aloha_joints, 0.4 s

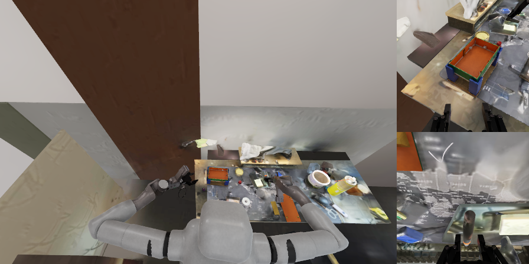R joints 34 74 -52 -88 -99 -44 8, 477 -437 34, 50 4 -87, -8 100 0, 26. L joints -53 78 80 -120 -62 11 -12, 410 126 159, 47 -73 -50, -84 -55 0, 49. Camera -63 66 1197, 65 3 -76, 4 -100 -1
[-0.932, 1.358, 1.402, -2.097, -1.085, 0.191, -0.206, 0.70, 0.586, 1.286, -0.908, -1.536, -1.727, -0.770, 0.131, 0.37]

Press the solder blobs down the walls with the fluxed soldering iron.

[-0.932, 1.358, 1.402, -2.097, -1.085, 0.191, -0.206, 0.71, 0.581, 1.272, -0.916, -1.515, -1.741, -0.762, 0.123, 0.00]
